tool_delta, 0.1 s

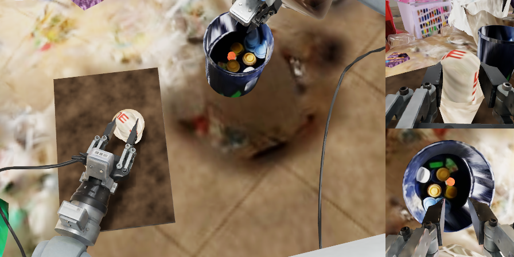R 102 939 506, -18 98 -6, -84 -12 53, 28. L -128 957 309, 32 16 93, 94 -1 -33, 35. Camera 1175, 0 96 29, 100 0 0

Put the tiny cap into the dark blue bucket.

R500500500500500500501 L501501500500501501539
